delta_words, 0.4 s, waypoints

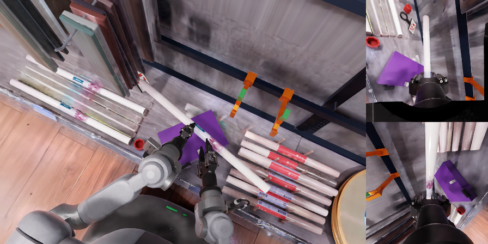R 75 1066 242, -7 38 92, -33 86 -38, 49. L 32 1084 313, 38 67 63, 46 -73 51, 29. Camera 1291, 0 96 29, 100 0 0

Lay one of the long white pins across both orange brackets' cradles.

R left 2 down 20 away 43 tipaway 0 close 1 L right 1 up 4 away 2 tipaway 0 close 13
